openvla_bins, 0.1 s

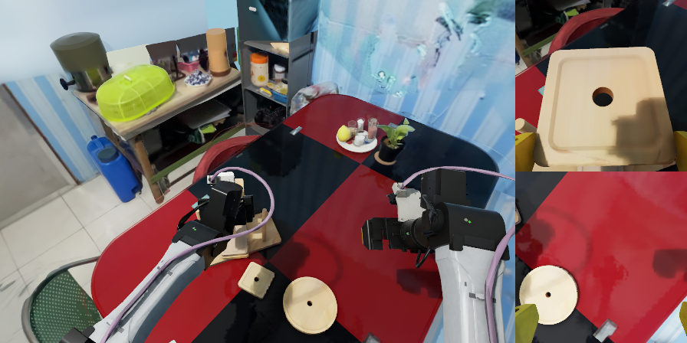R 304 148 610, 2 28 96, 100 2 -3, 94. L -81 83 746, 0 -24 97, 100 -7 -1, 85. Camera 852, -3 -69 -72

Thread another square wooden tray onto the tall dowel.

128 128 128 128 128 128 255 127 129 127 128 128 128 118
